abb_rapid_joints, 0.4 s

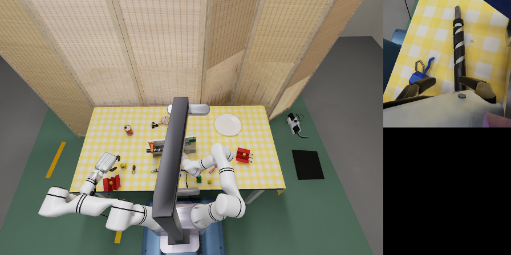R joints 84 -97 14 -89 15 49 -41, 367 42 46, -37 41 -84, 92 28 -27, 36, tips -7 71 134, -6 129 141, -14 89 85, -32 88 81, -51 93 79. L joints -16 -51 2 -93 101 73 1, 330 374 193, 19 -32 -93, 87 -38 31, 32, tips 13 68 134, 16 123 141, 20 86 84, 37 87 77, 56 94 73. Camera -163 -44 1365, 53 -3 -85, -5 -100 1
T_ROB_R: MoveAbsJ [84.3,-97.4,14.1,-89.4,14.6,48.9,-41.0], vmax, fine, tool0;
T_ROB_R: g_MoveTo 36.2;
T_ROB_R: Set_thumb [-7.2,71.2,133.7];
T_ROB_R: Set_index [-5.6,128.7,140.6];
T_ROB_R: Set_middle [-13.8,88.7,85.3];
T_ROB_R: Set_ring [-31.9,88.1,81.1];
T_ROB_R: Set_little [-51.0,93.2,78.5];
T_ROB_L: MoveAbsJ [-15.7,-50.9,1.9,-92.7,101.1,73.3,0.9], vmax, fine, tool0;
T_ROB_L: g_MoveTo 32.2;
T_ROB_L: Set_thumb [13.0,68.1,134.3];
T_ROB_L: Set_index [15.6,122.9,140.6];
T_ROB_L: Set_middle [20.2,86.5,84.0];
T_ROB_L: Set_ring [37.4,87.5,77.2];
T_ROB_L: Set_little [55.5,93.8,72.5];

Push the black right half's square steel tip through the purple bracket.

T_ROB_R: MoveAbsJ [85.8,-99.5,14.5,-84.9,15.0,46.9,-41.6], vmax, fine, tool0;
T_ROB_R: g_MoveTo 42.3;
T_ROB_R: Set_thumb [-7.2,71.6,133.7];
T_ROB_R: Set_index [-5.6,128.5,140.6];
T_ROB_R: Set_middle [-13.9,88.7,85.4];
T_ROB_L: g_MoveTo 37.5;
T_ROB_L: Set_thumb [13.0,68.5,134.2];
T_ROB_L: Set_index [15.6,122.7,140.5];
T_ROB_L: Set_middle [20.2,86.5,83.9];
